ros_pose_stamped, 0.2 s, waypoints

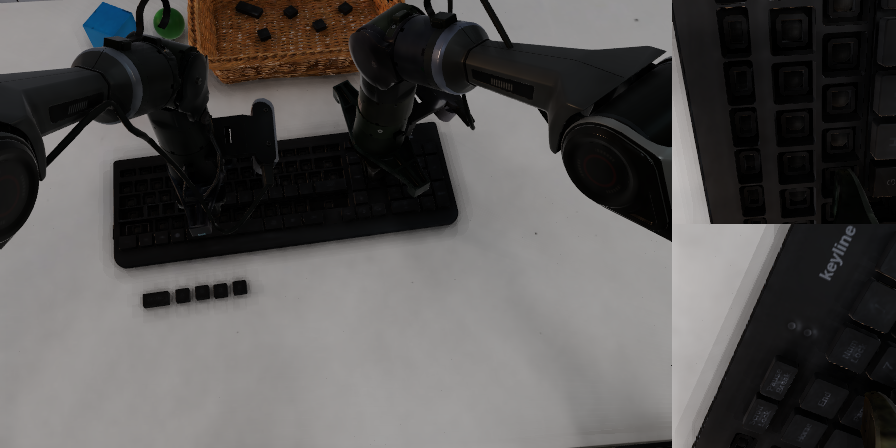R 394 -66 34, 1 0 -100, -89 -45 -1, 3. L 375 141 37, -2 2 -100, -100 -5 2, 30. Camera 7 26 684, 44 -5 -90, -11 -99 0
right_pose: {position: {x: 0.3945, y: -0.0664, z: 0.0340}, orientation: {x: -0.852, y: 0.524, z: -0.005, w: 0.005}}
right_gripper: {position: 0.0031}
left_pose: {position: {x: 0.3747, y: 0.1413, z: 0.0369}, orientation: {x: 0.723, y: -0.691, z: -0.013, w: 0.002}}
left_gripper: {position: 0.0304}

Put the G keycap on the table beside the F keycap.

right_pose: {position: {x: 0.3945, y: -0.0682, z: 0.0050}, orientation: {x: -0.853, y: 0.523, z: -0.003, w: 0.007}}
right_gripper: {position: 0.0035}
left_gripper: {position: 0.0269}
